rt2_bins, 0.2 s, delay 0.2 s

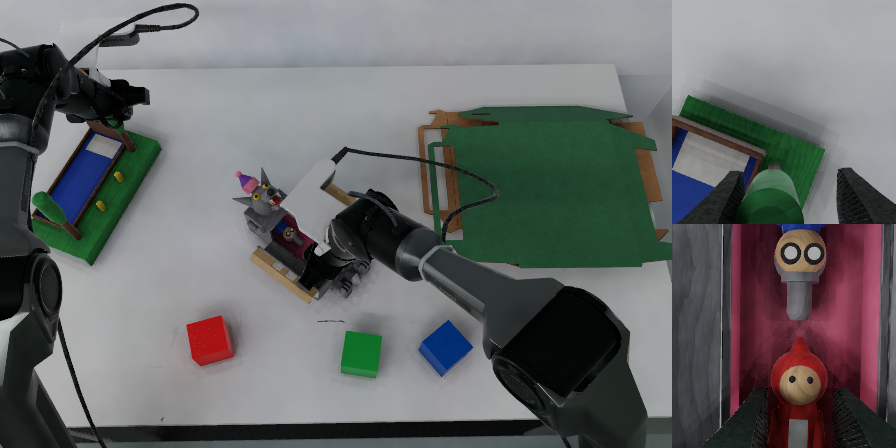R 332 26 28, 20 26 -94, 79 -61 0, 30. L 515 330 137, 42 0 -91, 4 -100 2, 41. Camera 4 -3 850, 42 1 -91, 0 -100 -1

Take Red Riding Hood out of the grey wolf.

0 128 128 128 128 126 129 255 128 128 128 128 128 128 140
